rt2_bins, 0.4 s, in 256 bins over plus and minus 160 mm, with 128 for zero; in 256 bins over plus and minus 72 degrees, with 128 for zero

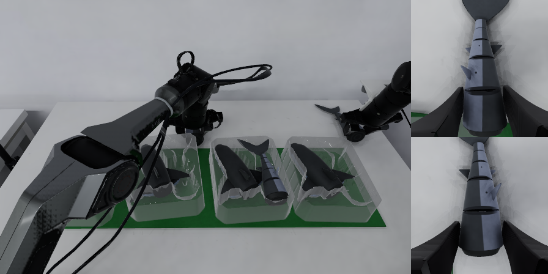R 519 -393 31, 34 0 -94, 0 -100 -1, 46. L 517 53 29, 35 5 -94, 14 -99 0, 43. Camera 7 26 507, 72 -1 -70, -1 -100 0

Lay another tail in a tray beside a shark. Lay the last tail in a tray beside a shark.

0 123 131 169 128 127 128 169 125 129 177 125 122 127 170
